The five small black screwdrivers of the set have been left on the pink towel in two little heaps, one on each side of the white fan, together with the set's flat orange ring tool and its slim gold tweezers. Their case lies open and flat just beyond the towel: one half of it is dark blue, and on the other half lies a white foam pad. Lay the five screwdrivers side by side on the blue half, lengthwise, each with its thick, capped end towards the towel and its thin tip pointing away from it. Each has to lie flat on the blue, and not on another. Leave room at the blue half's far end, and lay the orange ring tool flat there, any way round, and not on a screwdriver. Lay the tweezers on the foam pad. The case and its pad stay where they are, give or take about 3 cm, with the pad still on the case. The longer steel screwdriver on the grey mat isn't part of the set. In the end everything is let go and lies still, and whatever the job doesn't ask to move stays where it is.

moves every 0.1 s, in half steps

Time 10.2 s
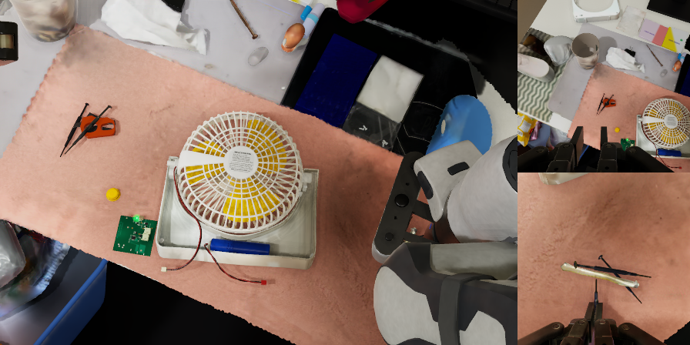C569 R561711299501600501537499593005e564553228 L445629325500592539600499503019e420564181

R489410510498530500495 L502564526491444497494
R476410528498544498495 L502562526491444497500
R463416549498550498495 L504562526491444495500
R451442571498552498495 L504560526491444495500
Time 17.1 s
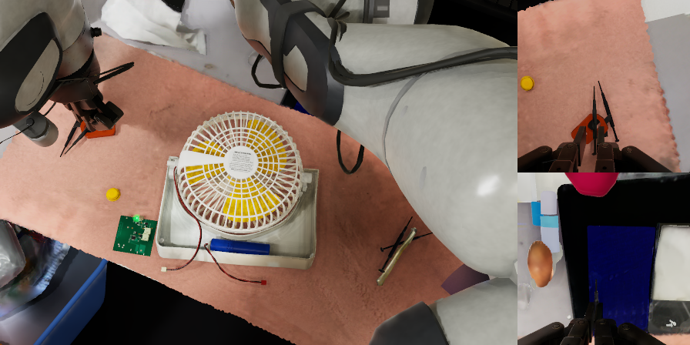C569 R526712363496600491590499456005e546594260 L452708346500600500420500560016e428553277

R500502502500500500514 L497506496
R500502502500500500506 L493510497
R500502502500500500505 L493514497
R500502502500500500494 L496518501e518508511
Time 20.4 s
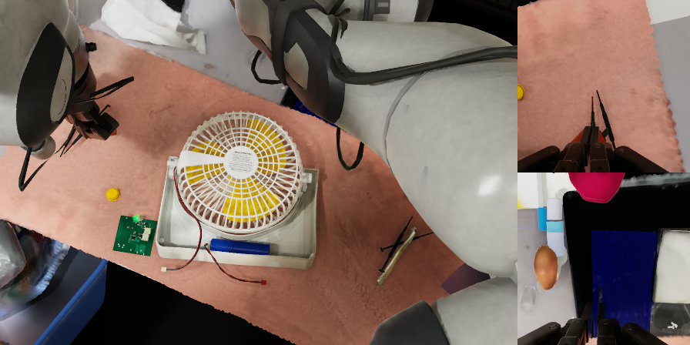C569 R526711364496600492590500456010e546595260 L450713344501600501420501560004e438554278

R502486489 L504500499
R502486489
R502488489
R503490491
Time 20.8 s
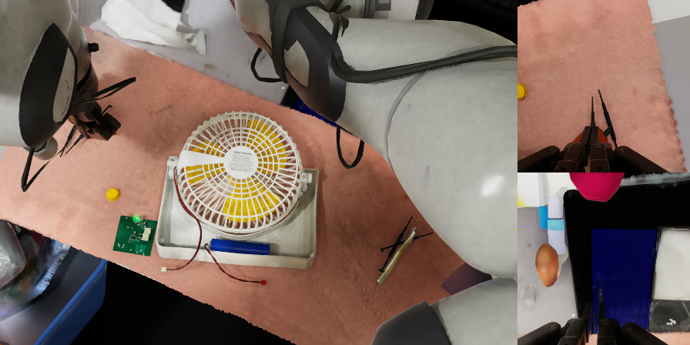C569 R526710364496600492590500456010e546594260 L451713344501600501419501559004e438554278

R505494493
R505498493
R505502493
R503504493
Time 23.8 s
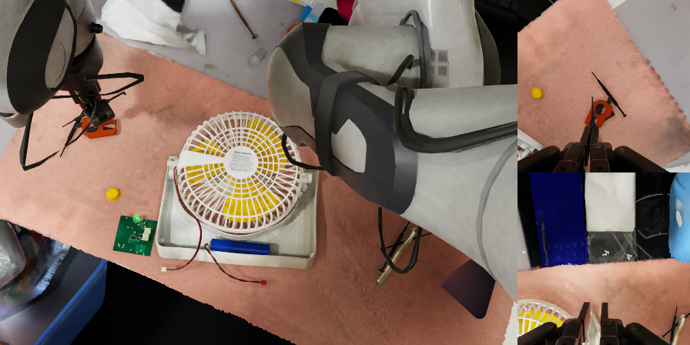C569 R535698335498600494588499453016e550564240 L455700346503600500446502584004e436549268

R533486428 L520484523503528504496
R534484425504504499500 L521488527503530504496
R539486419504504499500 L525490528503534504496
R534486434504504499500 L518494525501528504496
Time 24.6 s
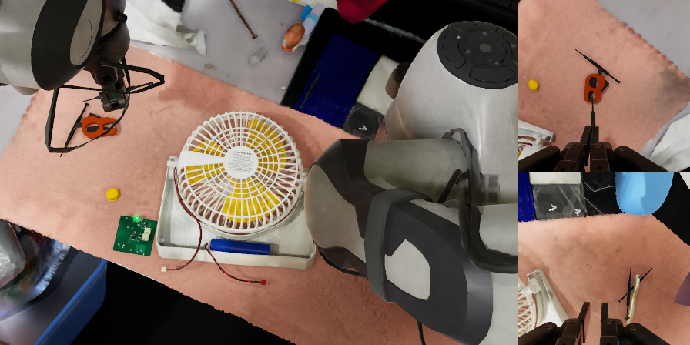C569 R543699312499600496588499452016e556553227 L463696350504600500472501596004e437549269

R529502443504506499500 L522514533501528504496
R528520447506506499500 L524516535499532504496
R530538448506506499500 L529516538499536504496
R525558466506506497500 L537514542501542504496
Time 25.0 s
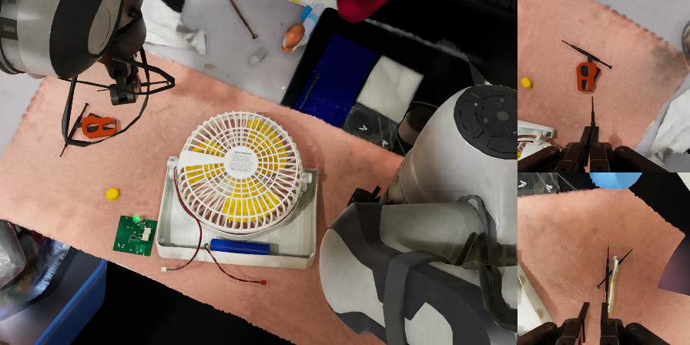C569 R547703302500600498587499451016e557551223 L468696352504600499488501599004e438550271

R515570483506508499500 L544516547501548504496
R505554505504508499500 L548516547501552504496
R503540520502508502500 L551516548501554504496
R505524528500508502500 L553518548501554504496
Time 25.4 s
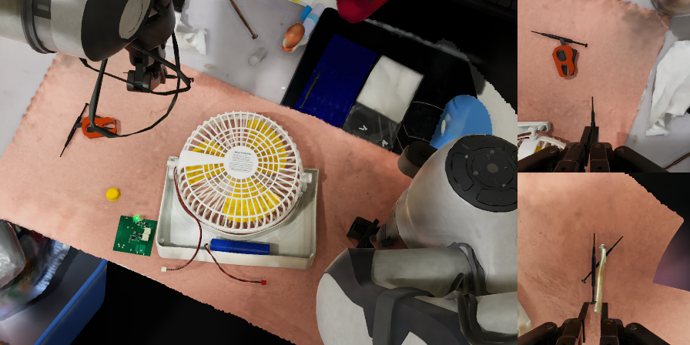C569 R548709297501600499587498451016e556552225 L476696356504600499514500599004e440553274

R505514532502508502500 L552518546501554504496
R504508534502506502500 L554518544501554504496
R503508532503506504500 L554518544500556502496
R503508530500506502500 L555516542500556502496
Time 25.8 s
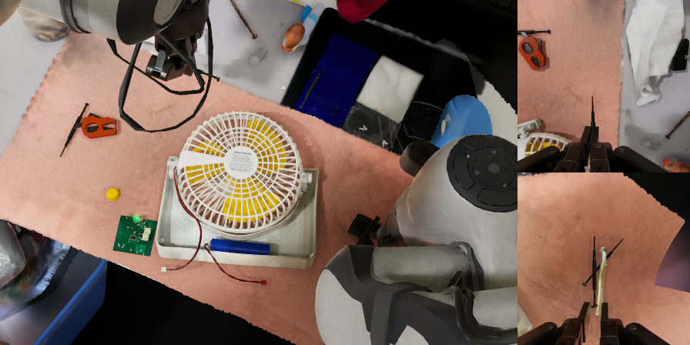C569 R548710298501600500586500448016e556553226 L485696359504600498541500591004e443555278

R504510524 L555516542500556502496e524536545
R503510516 L557516539500554502496e523536543
R499506504 L559516537501554504496
R498502498 L564518532501554504496
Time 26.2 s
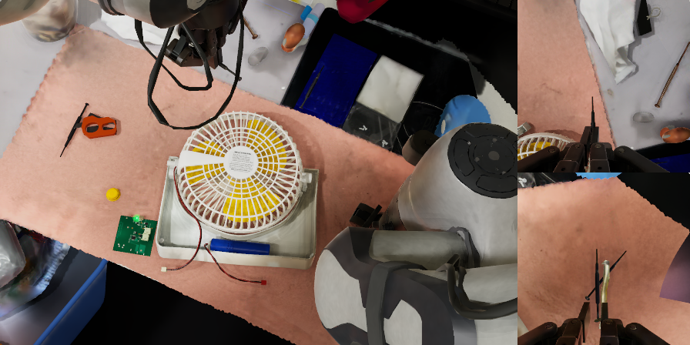C569 R549711302501600500585500447016e555555228 L493696362504600497564500576004e445558282

R497496494 L566518532501554504496
R497494494 L566518530501554504496
R499492494 L565518528500556502496
R499492494 L565518526500556502496
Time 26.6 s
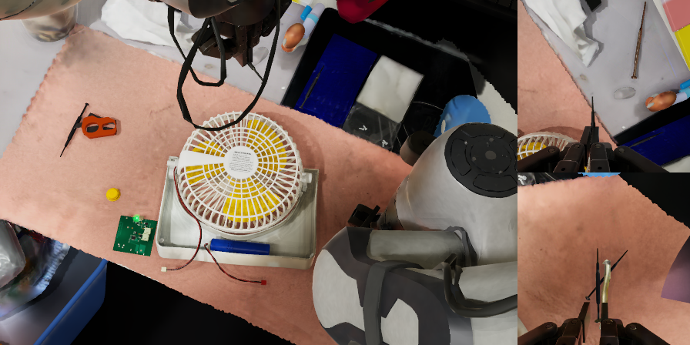C569 R548712301501600500585499448016e554555229 L503696363503600495583500555004e448561285

R499492496 L565518524500554502496
R499492496 L564518522503554504496
R499492496 L564518522503554504496
R500492498 L566518520503554504496
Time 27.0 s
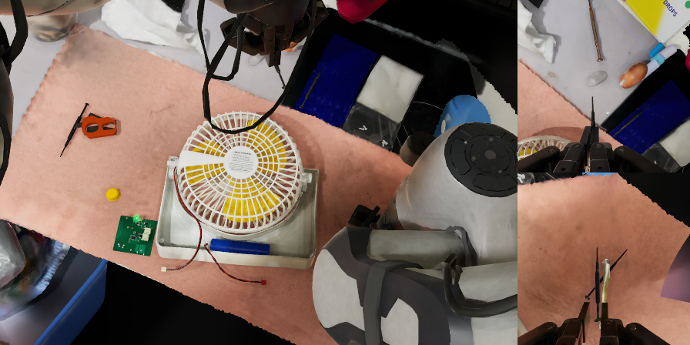C569 R548712301501600500585499448016e554555229 L513696363502600494595500530004e451564287

R500492498 L568516517502554502496
R500492498 L567520515502554502496
R500494498 L565522514502554502496
R501498496 L561532514500554502496
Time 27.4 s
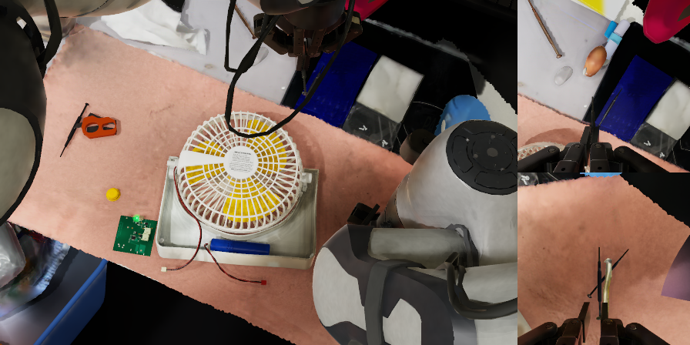C569 R548711301500600500585500448016e555554228 L522697362501600494600499502004e454568289

R503500495 L557542515500554502496
R503502495 L548556518502554502496
R503502495 L538566520502550502496
R503502495 L526558520502536502496
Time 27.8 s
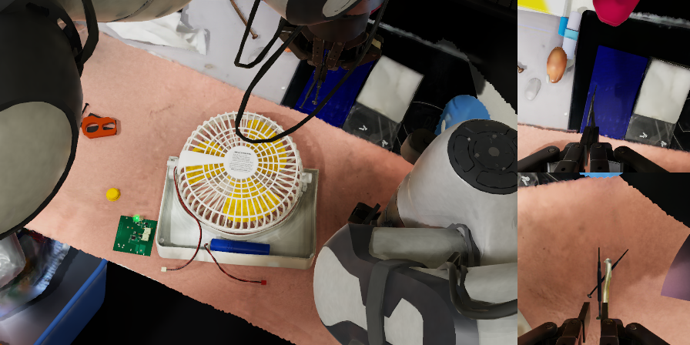C569 R548711301500600500585500448016e555554228 L528702360498600493597500475004e457572293

R501502496 L518554521502532502496
L514548524504528499496
L512542524504528499496
L512538524504524499496
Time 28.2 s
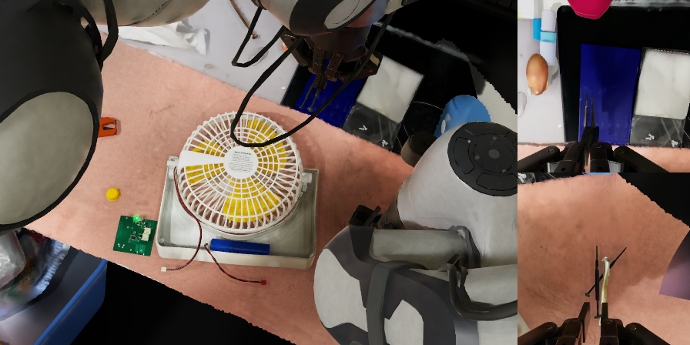C569 R548711301500600499585499448016e555554228 L528707360497600493592500460004e458576295

L512532524504518497496
L512532522506510497496
L512532522506504497496
L512534522506502497496
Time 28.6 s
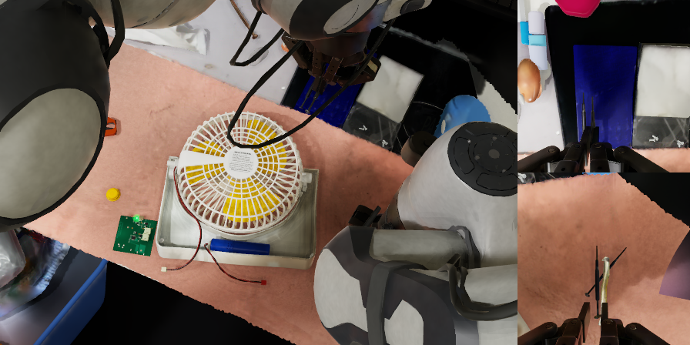C569 R548711301500600499585499448016e555554228 L529710360496600492590500456004e459578296

L512534522
L512530522
L512524524
L510520525506500497496
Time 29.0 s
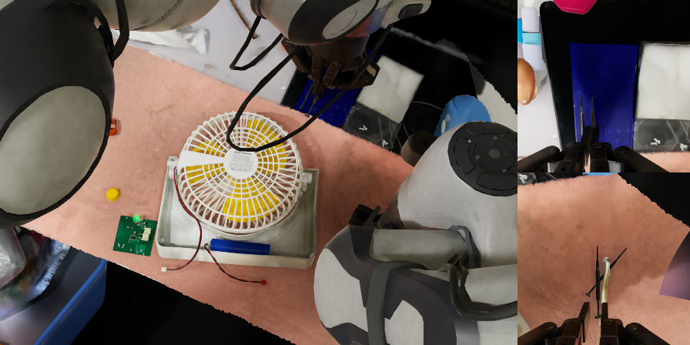C569 R548711301500600500585500448016e555554228 L529712360496600492589500455004e459579297

L510516525506500497496
L510516525506500497496
L510516525506500497496
L509516519
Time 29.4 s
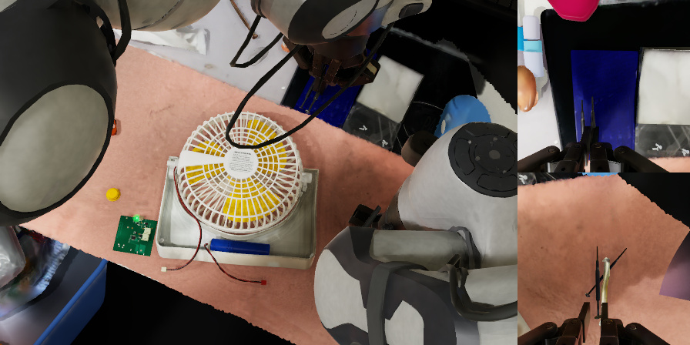C569 R548711301500600500585500448016e555554228 L529713362497600494589500454004e459580297

L508512513
L505508505
hold
hold
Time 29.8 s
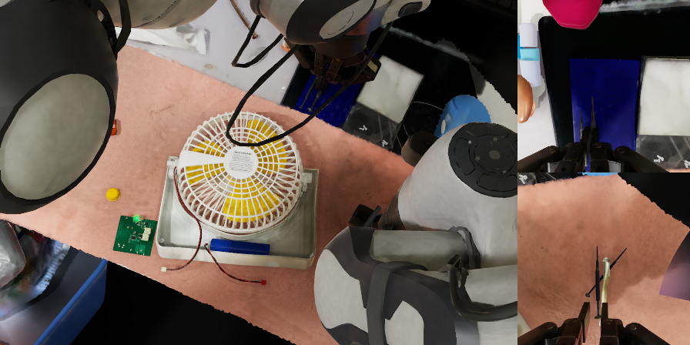C569 R548711301500600500585500448016e555554228 L530715364498600494589499455005e459582299

L500494498
L497496496
L497496496
L496496499
L496496499
L496496499
L496496499
L496496499
L496496499
L496496499
L495496497
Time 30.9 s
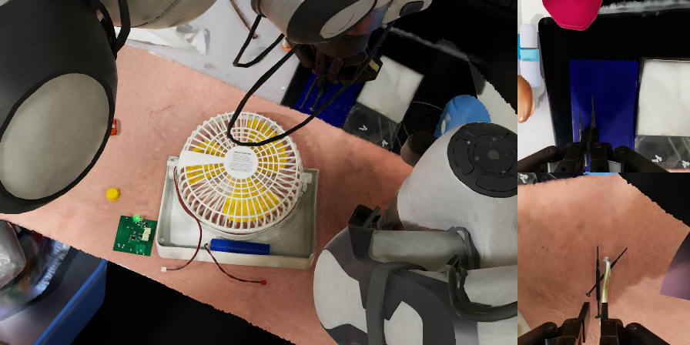C569 R548711301500600500585500448016e555554228 L531714364498600495590499455005e459582299

L495498497
L495500497
L495500495
L495500495
R502504502 L495500497500500502514
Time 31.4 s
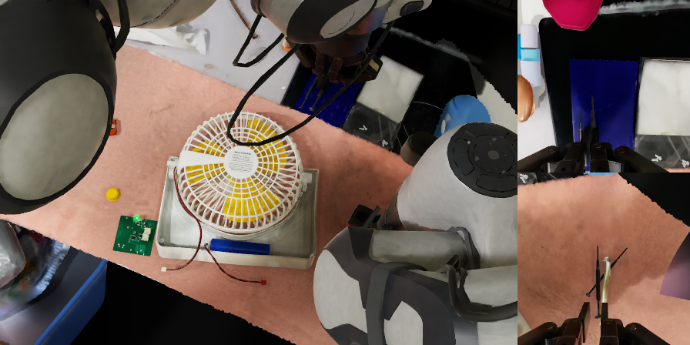C569 R548711301500600500585500448016e555554228 L530714363498600495589499455005e459582299

R503510504 L495500497500500502506
R503514504 L498500498500500502506
R504520501 L498500500500500502495
R504520501
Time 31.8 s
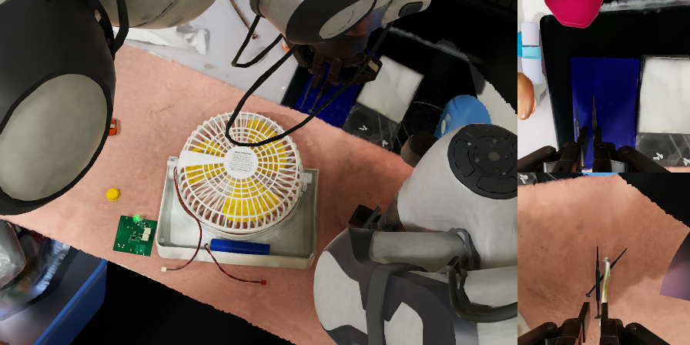C569 R548711301500600500585500448016e555554228 L530714363497600495589500455010e459581299

R502518502
R501518504
R501516504
R501516504
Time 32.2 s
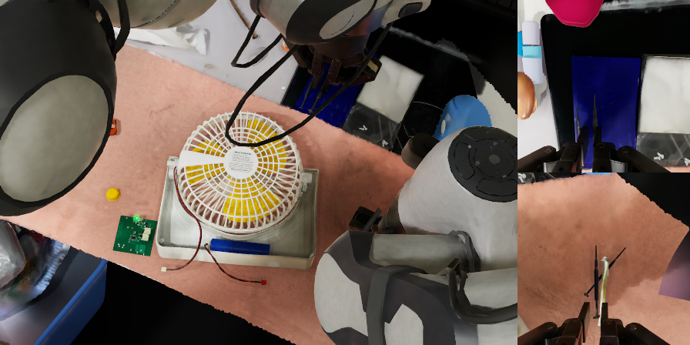C569 R549711301500600500585500448016e555554228 L530714363497600495589500455010e459581299

R501516504
R501516506
R501516506
R503512506
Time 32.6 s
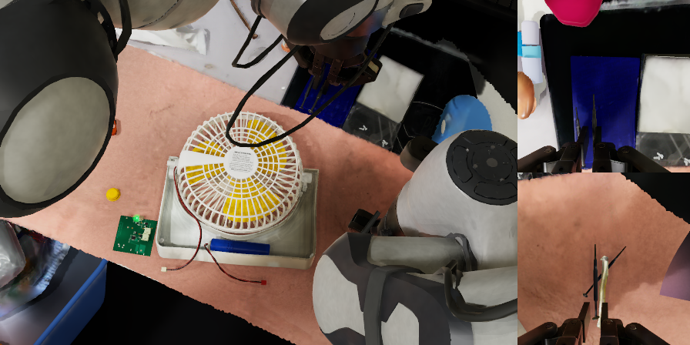C569 R549713300500600500585500448016e554555229 L530714363497600495589501455010e459581298

R501506508
R500502510
R498498511
R497498507
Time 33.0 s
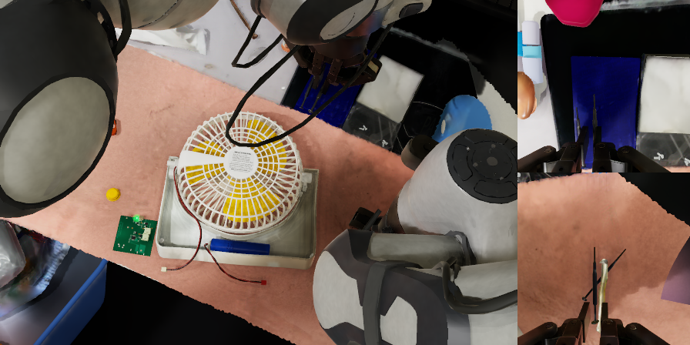C569 R549713301500600500585500448016e554556230 L530714363497600495589501455010e459581298

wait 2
R499500496
R499500496
R499500496
R499500496
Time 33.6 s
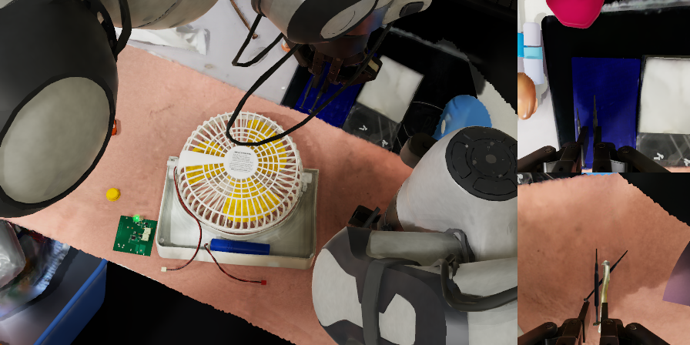C569 R549713302500600500585500448016e554556230 L530714363497600495589501455010e459581298

hold
hold
R500498498500502500484 L502496500
R500498498500502500484 L502490500
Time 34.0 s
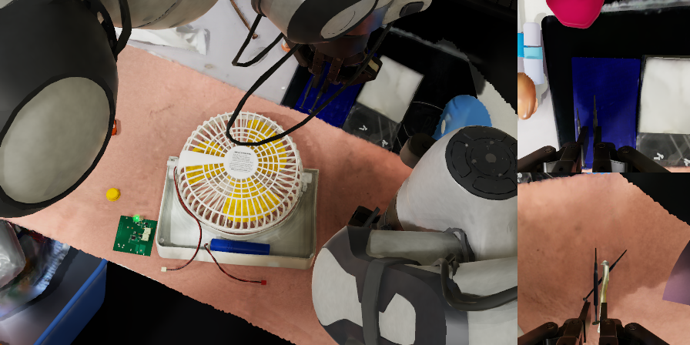C569 R549713301500600500585500448010e554556230 L530714363497600495589501455010e459581298

R500498498500502500486 L502484500
R500498498500502500495 L502484498
R500498500500502500495 L501484496
R500498500500500500495 L501486496
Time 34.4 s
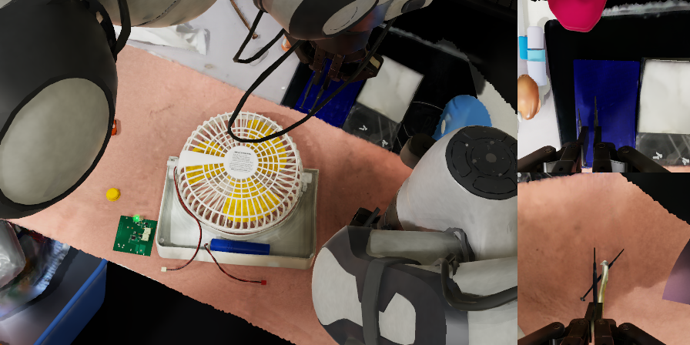C569 R549713301500600500585500448005e554556230 L530712364496600495589501455010e459581298

L501488494
L501492494
L501492494
L501494494
L501494494
L501494494
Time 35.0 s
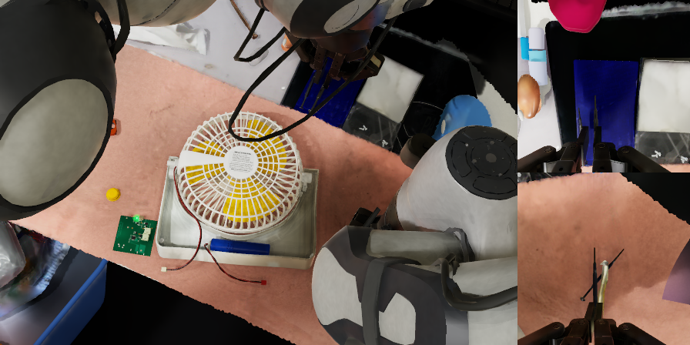C569 R549713301500600500585500448005e554556230 L530712364496600495589501455010e459581298

L499496494
L497498494
L497500494
L497500494
L497500494
L497500494
L497500496
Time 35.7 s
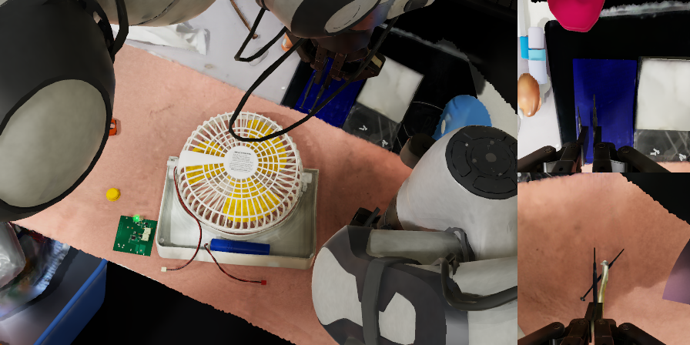C569 R549713301500600500585500448005e554556230 L530711363496600495589501455010e459580298

hold
hold
hold
hold
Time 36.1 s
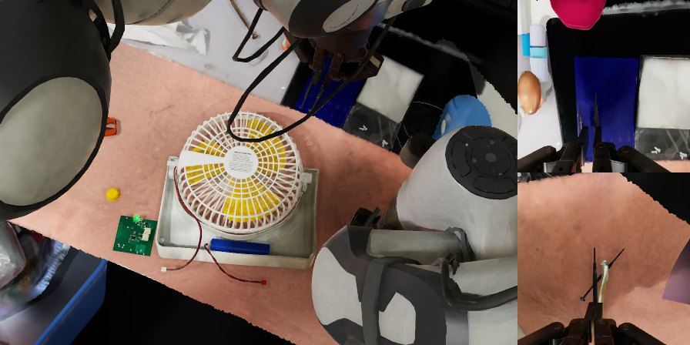C569 R549713301500600500585500448005e554556230 L530711363496600495590501455010e458580298

hold
hold
hold
L500474500500514498531
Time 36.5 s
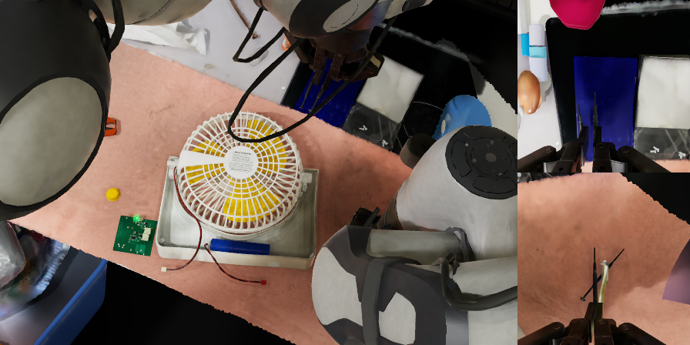C569 R549713301500600500585500448005e554556230 L530711363497600495589500455010e458579298

L498444500502526498531
R500470500 L460424501502536498531
R500442500 L416414498502540500518
R498420514 L388436494502538502506
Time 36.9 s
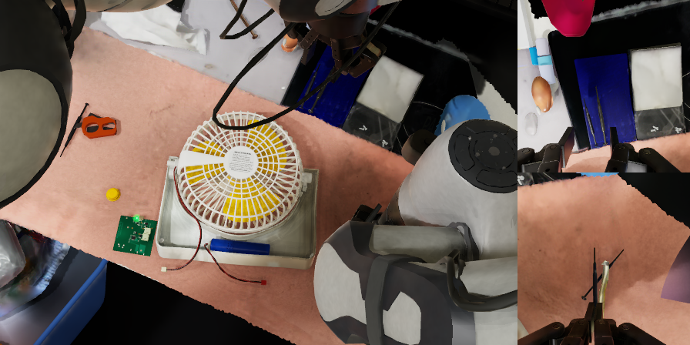C569 R549711302500600499585499447005e555554228 L526702364498600496581499441042e453574295

R494406525 L376462488502534502500
R492404536502496500495 L382484485502530502500
R494430527 L420498485502522500500
R493458546 L429502485502522500500
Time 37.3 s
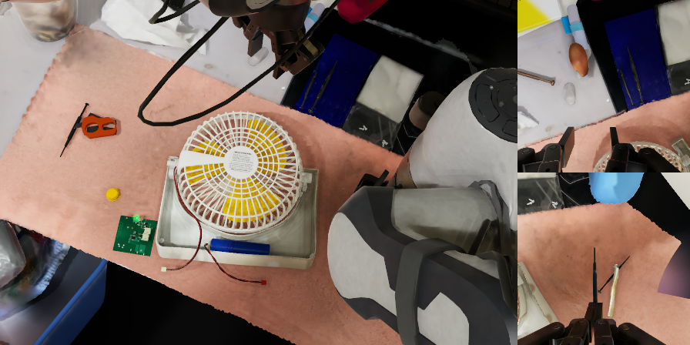C569 R547697307498600500585501448005e559550222 L509698363497600496572500431042e445565291

R492484562 L431500485502524498500
R489500583499496496495 L421498487504528497500
R492510574499496494495 L434494493504522497500
R492522584499494494495 L428492492506522497500
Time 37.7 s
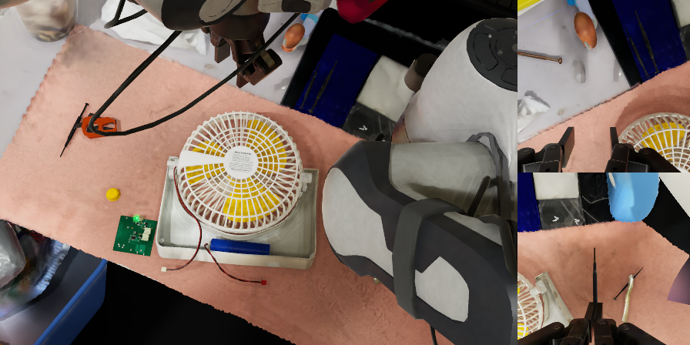C569 R545693315498600500586502449005e558551223 L497699360497600496564499423042e440561288

R491530591499494494495 L427490488506524497500
R486530602499494496495 L418490483506526497500
R488530585497494496495 L435490486504520499500
R480530588498494498495 L433490485504522499500
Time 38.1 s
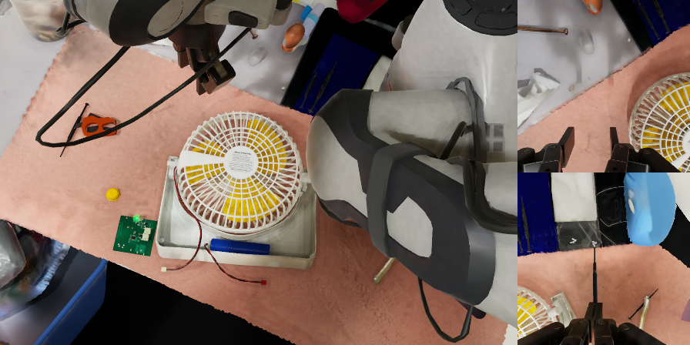C569 R543693326500600501586500449005e555556230 L485699357497600496555499416042e435557284

R475530591498494498495 L432488483504524497500
R468528599498492500495 L426488480506526497500
R473528581498494500495 L439488486506520497500
R467530584498494500495 L434488482506522497500
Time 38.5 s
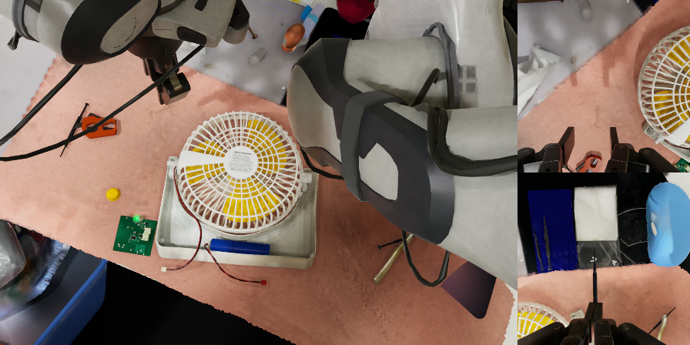C569 R540693337501600500587499451005e552561237 L474700354497600497545499411042e431554279

R461530585498494502495 L434486479504524497500
R453528595498494502495 L427488476504526497500
R460528580498494502495 L442486483506520497500
R463554569 L443502485506522497500
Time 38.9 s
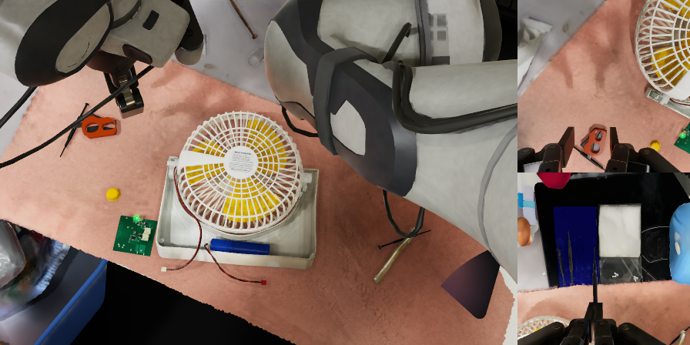C569 R535693348501600500588499453005e549567243 L463700350498600497536498407042e429551274

R469574556 L451514486506522497500
R469586548498496502495 L455522487506524497500
R472586541 L460524490504522497500
R477568534 L470516501506516499500
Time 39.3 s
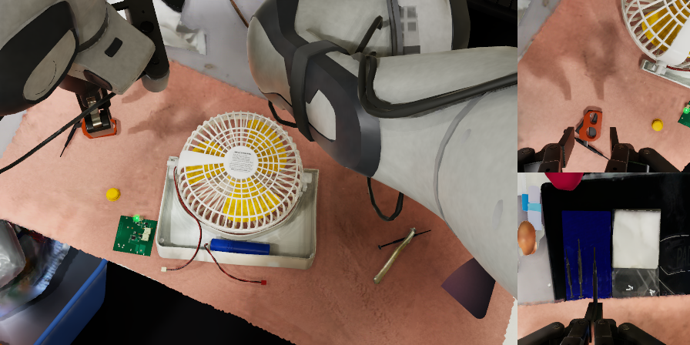C569 R532700352503600500589497455005e547574248 L456703345499600497527497404042e427550273

R482560527 L484518511506516499500
R485554521 L493520517506518499500
R486550516501500506495 L499524520506518499500
R488548516501500506495 L502526522504518499500e499518533
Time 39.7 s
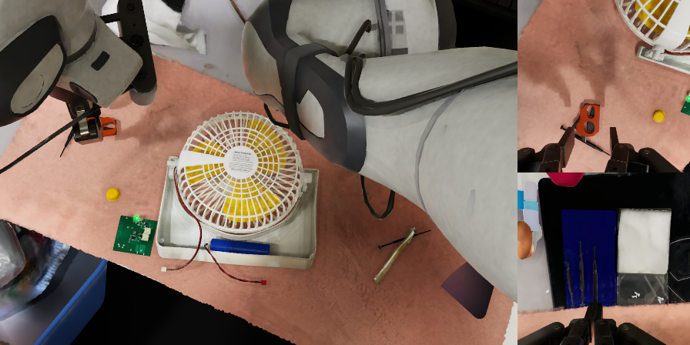C569 R531705353503600499589497455005e546578251 L453705344499600498521498402042e426551274

R488548516503500506495 L504530522504516499500e500520536
R488548516503500506495 L506530523504516499500
R488550516503500506495 L510530523504516499500
R488548514503500506495 L512528522504516499500
